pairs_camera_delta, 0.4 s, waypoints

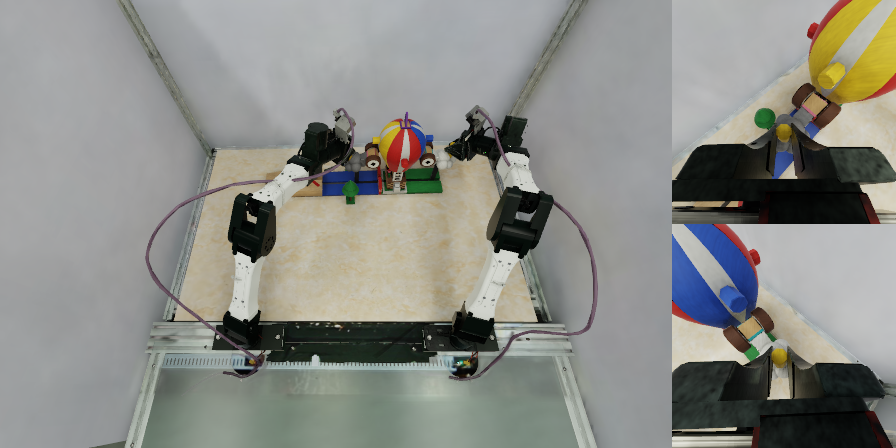R 379 -259 1032, -68 -42 60, 69 -64 34, 20. L 48 -249 1040, 68 -44 59, 71 60 -37, 20. Camera 972, -4 -49 -87

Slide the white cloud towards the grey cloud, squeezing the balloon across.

R: position x=-3 y=+1 z=+0 rotation rx=-0.1 ry=+1.0 rz=+0.1 grip=-7 | L: position x=+2 y=-1 z=+0 rotation rx=+0.4 ry=+0.4 rz=-0.9 grip=-7
